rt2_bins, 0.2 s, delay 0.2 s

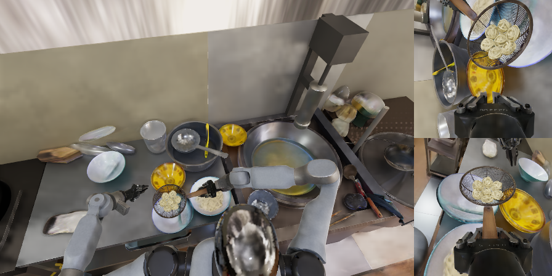R 390 152 155, 4 70 -71, 89 29 34, 27. L 400 434 186, 63 -40 -66, -56 36 -75, 13. Camera -118 74 1267, 63 3 -77, 4 -100 -1

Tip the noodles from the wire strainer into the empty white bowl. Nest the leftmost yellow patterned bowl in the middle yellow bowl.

0 128 128 128 128 128 128 255 128 128 128 128 128 128 222
